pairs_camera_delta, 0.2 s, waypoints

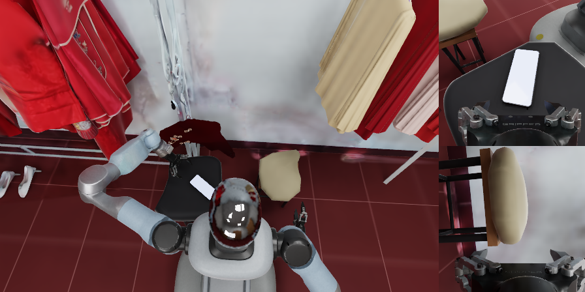R 442 330 1411, 12 -80 59, 8 -58 -81, 104. L -173 142 1391, 54 59 59, -48 80 -36, 91. Camera 1817, 0 -50 -86

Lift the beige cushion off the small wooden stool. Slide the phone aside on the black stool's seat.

R: position x=-27 y=+15 z=+5 rotation rx=+0.0 ry=-0.1 rz=-0.3 | L: position x=+6 y=+6 z=+14 rotation rx=-0.6 ry=-0.3 rz=+5.3 grip=-1
